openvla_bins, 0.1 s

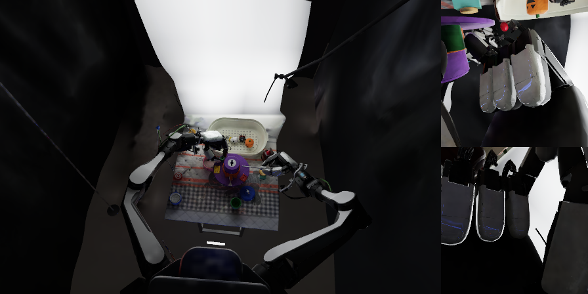R 199 95 1196, -100 -9 3, -9 68 -73, 14, tips 36 90 69, 38 50 74, 22 74 7, 37 72 -7, 50 71 -23. L 6 52 1221, 57 81 10, 75 -57 34, 19, tips 25 -93 77, 25 -47 78, 19 -76 9, 34 -74 0, 49 -77 -18. Camera 1162, 1 -52 -86

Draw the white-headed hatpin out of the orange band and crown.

135 125 125 129 131 130 0 128 128 128 128 128 128 128 128 128 128 128 128 128 128 128 127 128 128 127 125 124 0 128 128 128 128 128 128 128 128 128 128 128 128 128 128 128
